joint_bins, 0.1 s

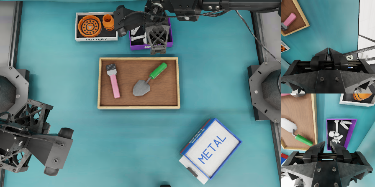R joints -24 25 3 1 61 -27, 178 -53 60, -1 2 -100, 100 7 0, 18. L joints -30 -17 36 0 70 -11, -125 246 154, 0 -1 -100, -94 33 -1, 1. Camera -128 -3 673, 20 0 -98, -2 -100 0

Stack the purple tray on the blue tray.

128 129 128 128 127 128 73 128 128 128 128 128 128 8
